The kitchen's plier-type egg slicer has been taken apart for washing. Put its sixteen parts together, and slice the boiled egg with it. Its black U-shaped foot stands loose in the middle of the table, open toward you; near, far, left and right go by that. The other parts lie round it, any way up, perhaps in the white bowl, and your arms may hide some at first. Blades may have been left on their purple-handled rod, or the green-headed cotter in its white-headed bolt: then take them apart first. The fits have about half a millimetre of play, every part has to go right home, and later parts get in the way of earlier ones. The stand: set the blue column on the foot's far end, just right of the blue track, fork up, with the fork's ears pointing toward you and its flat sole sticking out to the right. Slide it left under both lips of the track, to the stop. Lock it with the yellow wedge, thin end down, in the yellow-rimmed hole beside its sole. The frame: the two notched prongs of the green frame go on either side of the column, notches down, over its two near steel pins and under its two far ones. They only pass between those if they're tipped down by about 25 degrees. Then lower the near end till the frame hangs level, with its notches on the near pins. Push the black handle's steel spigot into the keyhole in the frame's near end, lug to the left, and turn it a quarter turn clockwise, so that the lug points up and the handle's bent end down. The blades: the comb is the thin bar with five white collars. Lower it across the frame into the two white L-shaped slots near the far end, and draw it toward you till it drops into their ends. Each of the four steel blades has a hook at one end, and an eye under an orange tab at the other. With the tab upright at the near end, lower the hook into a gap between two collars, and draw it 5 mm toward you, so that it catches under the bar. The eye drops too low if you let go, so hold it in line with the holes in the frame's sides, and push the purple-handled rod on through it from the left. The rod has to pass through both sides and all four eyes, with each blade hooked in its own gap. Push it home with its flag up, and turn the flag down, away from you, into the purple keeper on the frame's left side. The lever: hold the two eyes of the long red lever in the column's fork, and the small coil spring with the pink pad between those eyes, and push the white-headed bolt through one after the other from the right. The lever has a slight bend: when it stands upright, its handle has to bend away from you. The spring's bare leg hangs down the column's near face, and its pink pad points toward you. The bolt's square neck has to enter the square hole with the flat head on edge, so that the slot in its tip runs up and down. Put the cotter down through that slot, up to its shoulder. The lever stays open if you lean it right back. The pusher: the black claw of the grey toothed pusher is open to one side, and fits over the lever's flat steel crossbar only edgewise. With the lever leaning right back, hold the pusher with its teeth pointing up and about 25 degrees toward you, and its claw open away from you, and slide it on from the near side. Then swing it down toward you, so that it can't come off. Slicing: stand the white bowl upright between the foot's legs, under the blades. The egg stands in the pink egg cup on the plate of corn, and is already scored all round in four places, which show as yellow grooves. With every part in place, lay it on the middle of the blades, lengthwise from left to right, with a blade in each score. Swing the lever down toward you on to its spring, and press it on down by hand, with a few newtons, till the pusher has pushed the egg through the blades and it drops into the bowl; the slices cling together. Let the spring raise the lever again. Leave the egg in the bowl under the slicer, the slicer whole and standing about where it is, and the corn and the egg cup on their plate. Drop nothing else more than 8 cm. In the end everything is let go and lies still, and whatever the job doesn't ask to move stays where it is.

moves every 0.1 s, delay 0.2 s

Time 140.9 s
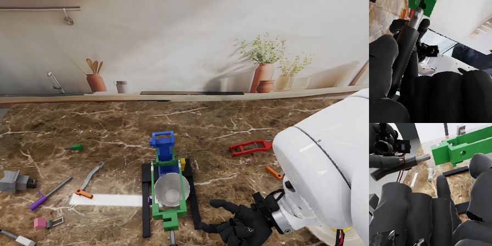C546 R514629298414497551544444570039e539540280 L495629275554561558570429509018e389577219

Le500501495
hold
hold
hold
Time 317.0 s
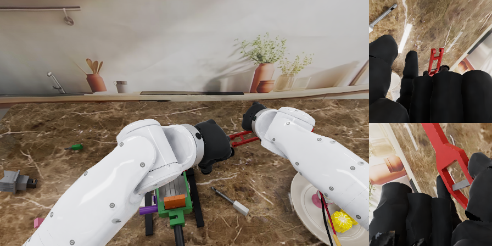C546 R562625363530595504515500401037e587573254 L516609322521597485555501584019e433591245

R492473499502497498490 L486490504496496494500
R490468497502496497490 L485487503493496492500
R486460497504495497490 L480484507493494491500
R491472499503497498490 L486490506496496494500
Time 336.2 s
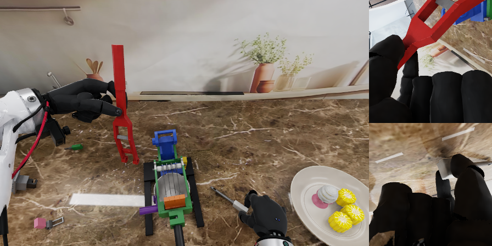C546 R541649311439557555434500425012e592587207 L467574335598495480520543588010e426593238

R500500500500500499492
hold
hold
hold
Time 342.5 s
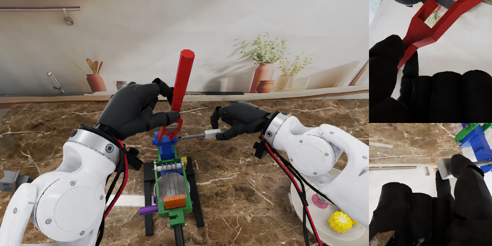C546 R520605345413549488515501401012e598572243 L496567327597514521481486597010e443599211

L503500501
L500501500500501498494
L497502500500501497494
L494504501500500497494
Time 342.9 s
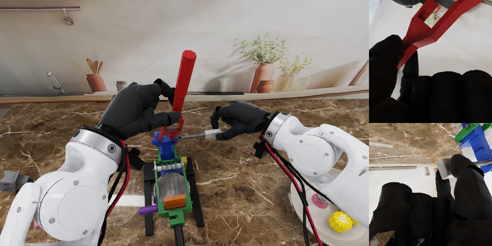C546 R520605345413549488515501401012e598572243 L497568327597513521481486597010e443599211

L493505501500500497494
L493505501500501497494
L492504500500501497494
L492504500500501496494
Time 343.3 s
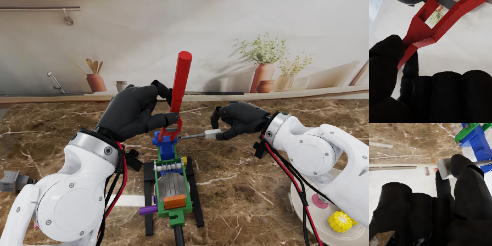C546 R520605345413549488515501401012e598572243 L495568327598509519482486597010e443599210

L492504501500500496494
L492505501500500497494
L493505501500501497494
L493506502
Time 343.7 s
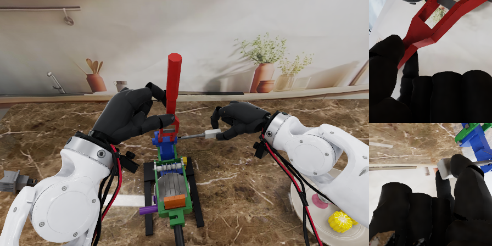C546 R520605345413549488515501401012e598572243 L493569327598503517483486598010e442599209

L494507502500500498494
L494507502
L494507502499500498494
L495504501
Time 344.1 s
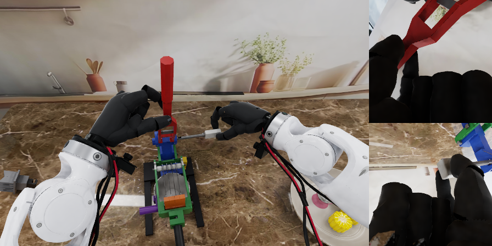C546 R520605345413549488515501401012e598572243 L491571327599500516484485598010e442599209

L497503501
L498501501
L498501501
L498501501
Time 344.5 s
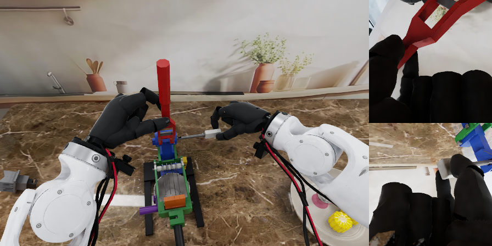C546 R520605345413549488515501401012e598572243 L490572327599498516484486598010e441599209

L498501501
L498500501
hold
hold
hold
L499500501
L500499502
L501500502
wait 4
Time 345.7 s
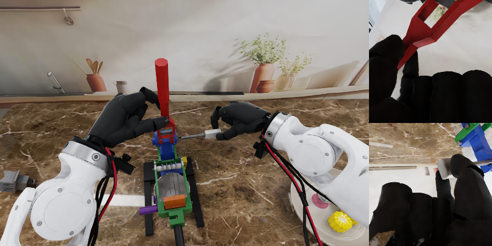C546 R520605345413549488515501401011e598572243 L490572328599498516484487598010e442599209

L501499500
L501498500
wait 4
R498501500
R496501499
R495501499
R494500499
R493500499
R493500499
R495500499
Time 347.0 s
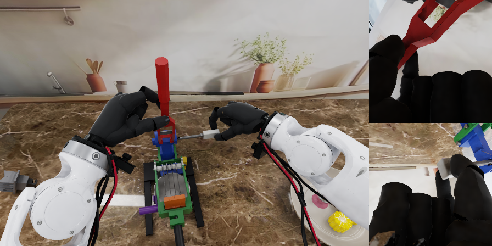C546 R519606345413549488514501401011e597573244 L490572328599498516484487598010e442599209

R498500499
hold
hold
R499500500 L498498509493500499494
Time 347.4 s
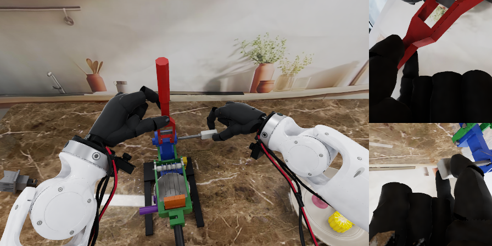C546 R517606345413548488514501401011e597573244 L490571328599498516484487598010e442599210

R498500500 L497496518486500498494
R498500500 L495495523483500498494
R497500500 L495495524483500497494
R498500500 L494497525483499497494
L494498525483499497494
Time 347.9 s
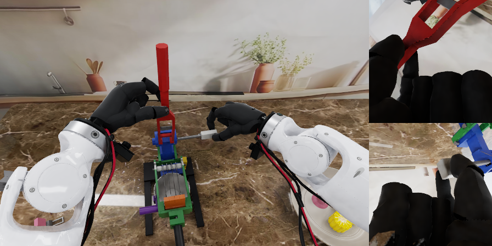C546 R517606345413549488514501401011e597573244 L490570335599499516484507599010e443599218

L495500524483500497494
L495502524484500497494
L496501515491500499494
L496502514491500499494
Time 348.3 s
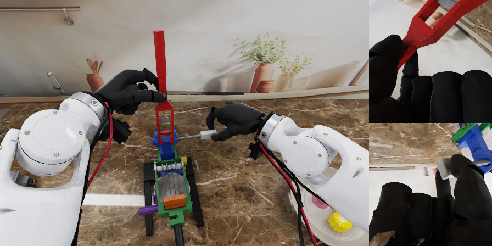C546 R517606345413549488514501401011e597573244 L488570344599499516485532594010e444597231

L496503515489499498494
L496503515490499498495
L497501509495500499495
L497502508495500499495
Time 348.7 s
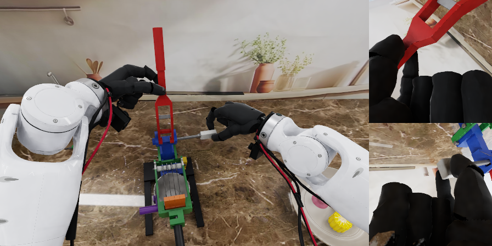C546 R517606345413549488514501401011e597573244 L487572350599499516486546588010e444594239

L497502508494500499495
L497502508494500499495
L497502508495500499495
L497502508495499499495
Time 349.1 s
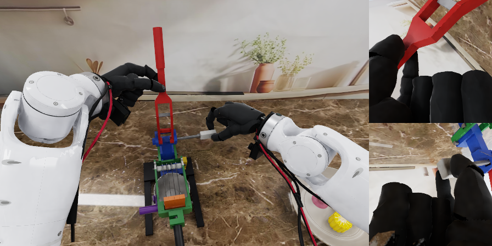C546 R517606345413549488514501401011e597573244 L487573353599499516487553584010e444592244

L497502508495499499495
L497501506497500500495
L497500503
L497500502
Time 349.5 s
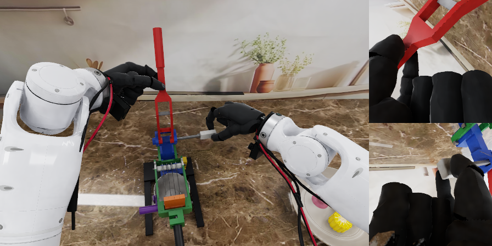C546 R517606345413549488515501401011e597573244 L487574355599499516487559580009e443590247

L498500502
L498499501
L498499501
L498499501
L498499501
L498499501
L498499501
L498499501
L498499501
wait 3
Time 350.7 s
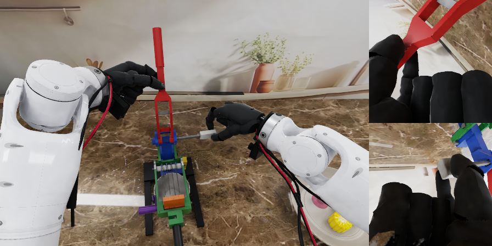C546 R517606345413549488515501401011e597573244 L486574356599500516487559579009e443589248

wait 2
L500501500500500500514
L500501500500500500511
L500501500499500500507
L502501499
L502502499
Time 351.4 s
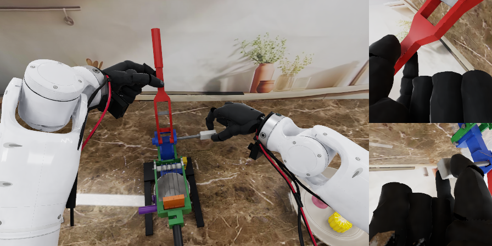C546 R517606344414549488515501401011e597573244 L486573356599500517487559580014e443589248

L502503498
L501505496500501500510
L499508493500501500510
L491507493499501500505
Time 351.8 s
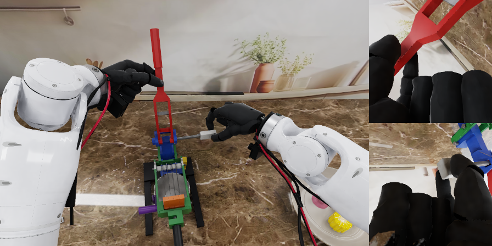C546 R517606344414549488515501401011e597573244 L486573356599500517487559580016e442589248

L485505494
L488503497
L491503497
L492502496
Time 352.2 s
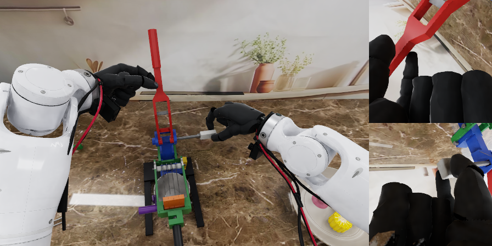C546 R517606345413549488515501401011e597573244 L481574354599500516487559580022e440590246

L491503497
L493503497
L494503497
L494503497
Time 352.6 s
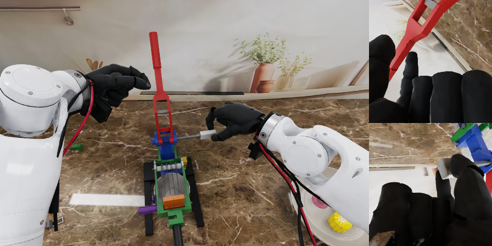C546 R517606345413549488515501401011e597573244 L478574354599500516487559580022e438591246

L495503497
L496503498
L498503498
L500503498
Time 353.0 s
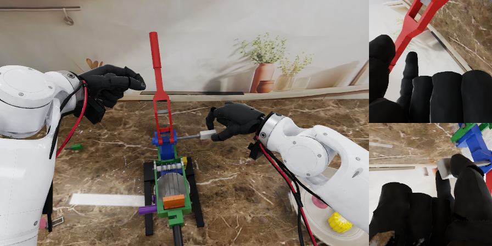C546 R517606345413549488515501401011e597573244 L475574353599500516487559580022e437591245

L502503498
L502503498
L502503498
L502502499
hold
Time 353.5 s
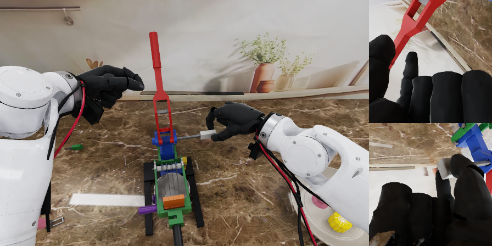C546 R517606345413549488515501401011e597573244 L474575353599500516487559580022e437591245

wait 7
L490508492502499503500
L479516485504499505500
L472521482504498506500
L481512489502499504500
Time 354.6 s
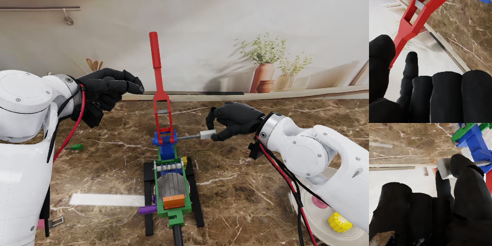C546 R517606345413549488515501401011e597573244 L473577351599502516486557581022e436592243

L483512488502499504505
L478515485504499505505
L472521481504498506500
L482513488502498504500
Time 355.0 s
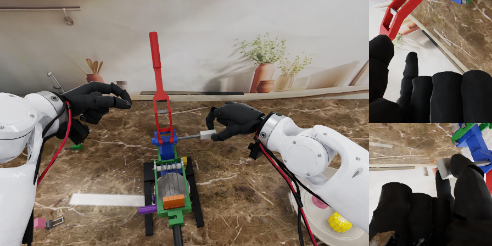C546 R517606345413549488515501401011e597573244 L465583345598507517482553583025e432595235

L483512488502498504500
L478515485504499505500
L472521482504498506500
L481513489502498504500
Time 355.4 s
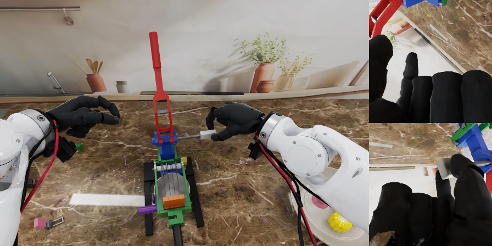C546 R517606345413549488515501401011e597573244 L458589340597513518478548585026e429597226

L482512488502499504505
L478515484504499506505
L472521481504498507500
L483513488502499504500
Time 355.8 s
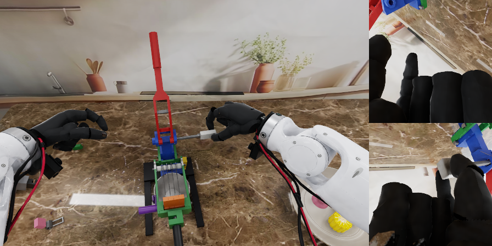C546 R517606345413549488515501401011e597573244 L450595334596518520474542587028e427598218

L482512488502499504500
L478515485504499505500
L472521481503498506500
L482513488502498504500
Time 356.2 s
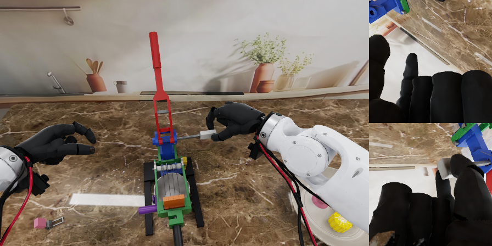C546 R517606345413549488515501401011e597573244 L442601328595524522470536588029e425598210

L482513488502498504505
L478517484503499506505e491495479
L472522480503498507500e490493475
L482514487502499504500
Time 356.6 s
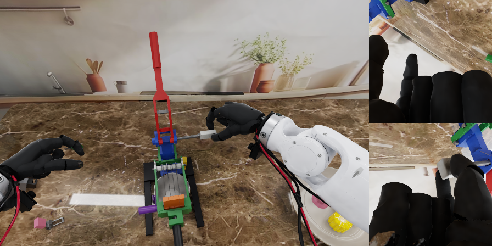C546 R517606345413549488515501401011e597573244 L435607323593529525467530589032e423597202

L482514488502499504500
L477516485504499506500
L472523480503498507500
L482514487501498504500
